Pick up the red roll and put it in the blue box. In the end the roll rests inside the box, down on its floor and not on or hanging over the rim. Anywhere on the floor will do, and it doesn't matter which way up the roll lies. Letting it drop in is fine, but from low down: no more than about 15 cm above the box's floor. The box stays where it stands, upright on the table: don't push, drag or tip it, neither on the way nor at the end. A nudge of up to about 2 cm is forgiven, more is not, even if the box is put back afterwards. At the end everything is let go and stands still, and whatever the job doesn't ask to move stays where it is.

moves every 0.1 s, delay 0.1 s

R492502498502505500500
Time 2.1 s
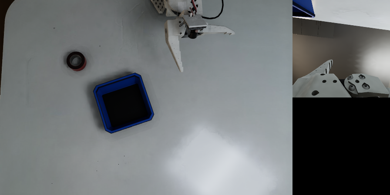C580 R518637287508519402401488490114

R484504496504509499500
R468507495508518498491
R457511496511524496491
R452514500511526495483
R451515504509526495488
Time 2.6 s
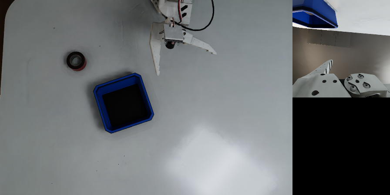C580 R504641285483530406402489515104

R452515509509526494481
R452516513509527492486
R453517518508527492481
R454518522508526491488
R457519526507526490489
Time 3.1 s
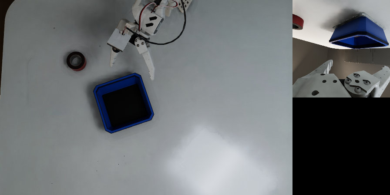C580 R479649291447547429418493556076

R459520528506526489494
R466519527506522489500
R472516524505519490500
R480513518503514491500
R487511513502510492500
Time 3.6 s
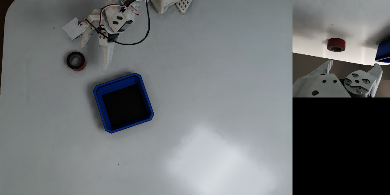C580 R461658303435563458444496582068

R493507507501506495500
R496505505501504496500
R498502502500502497500
hold
hold
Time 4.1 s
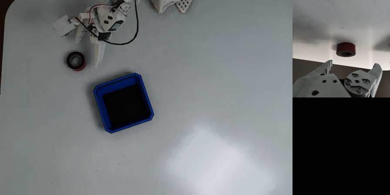C580 R458660306435567464449497586068

hold
hold
hold
hold
R498503499502500496500
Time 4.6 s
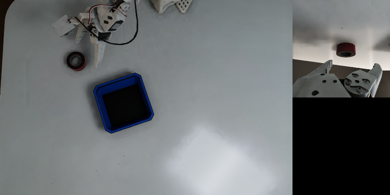C580 R458660306436568465450498587068

R497506498505500491500
R492511496506500488500
R488516494507500487500
R488517494506500490500
R489514495503500494500
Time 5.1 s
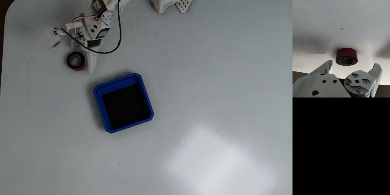C580 R455665305448580472450498587068

R492510496502500497500
R495506498
R500503496500499500460
R502501494500498500460
R503500494500497500460
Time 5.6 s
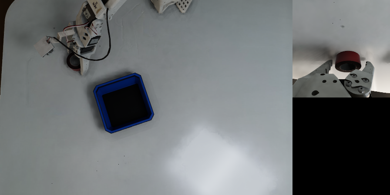C580 R451670303453584474450498587050

R503500494500497500460
R503499494500497501460
R502499496500498501460
R502500497
R501500497
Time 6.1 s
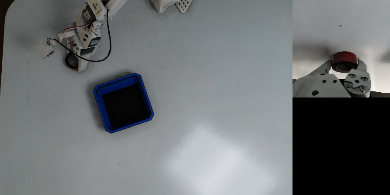C580 R452670302453584474449498586043

R502500497
R503500497
hold
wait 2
R504489496500498500490
R507479493500496500490
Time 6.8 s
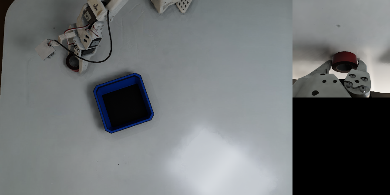C580 R452670301453584473448498586043

R515464480499490502490
R524456469499484502490
R531461460498479503490
R537472457498477503490
R538486463499478501490
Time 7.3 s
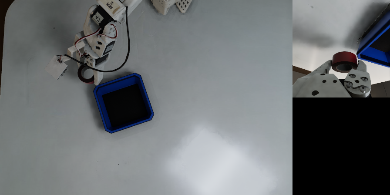C580 R463656290462586466431498572043

R534493468498481502490
R525500477499486501490
R518503483500490500490
R510503491500495500490
R506501494499497500490
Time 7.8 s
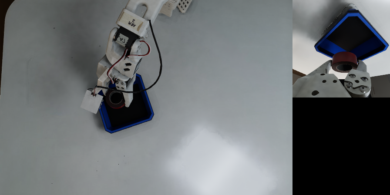C580 R479653275474585455412498547043

R502501497
hold
hold
hold
R500508499
R500516499
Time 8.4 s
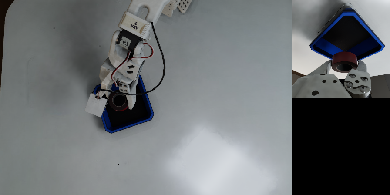C580 R480654274474584453411498545043

R501525501
R500528502
R501523502
R501516502
R500508501500500500514
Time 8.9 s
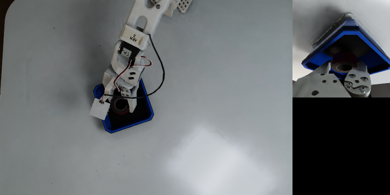C580 R480664274474584453411498545043

R501505501501500500512
R500502500500500500510
R500502501
hold
R500502501
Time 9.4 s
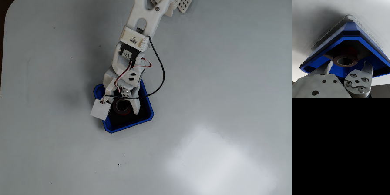C580 R480666274474584452411498545054

hold
hold
hold
hold
R500492501
R501484502
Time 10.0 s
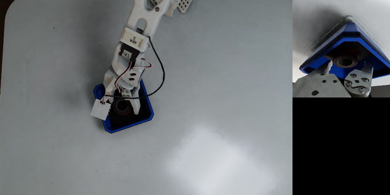C580 R480666274474584453411498545054

R502467505497500501500
R503454507494500503500
R506459513492501504500
R508469518492501504500
R507482516495501502500
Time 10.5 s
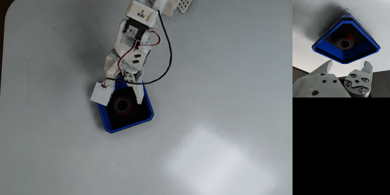C580 R483651279472581449411498545054

R504490511497501502500
R502496506
R500497502
R499498500
R499498500
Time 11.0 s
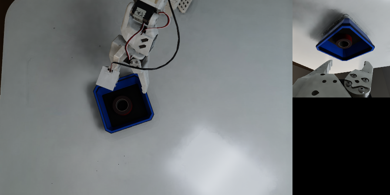C580 R485648282471579446411498545054

R500498500
R499498501
R499497500
hold
hold
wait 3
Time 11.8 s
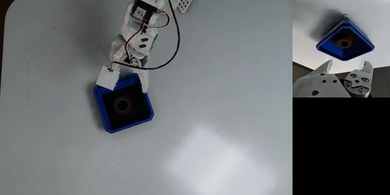C580 R485648283471579447411498545054

hold
hold
hold
hold
hold
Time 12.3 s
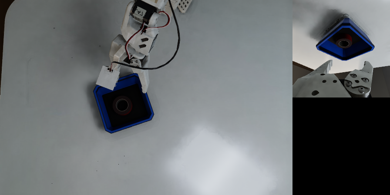C580 R485647283471579446411498545054

hold
hold
hold
hold
hold
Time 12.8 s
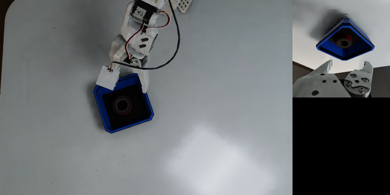C580 R485647283471579446411498545054

done
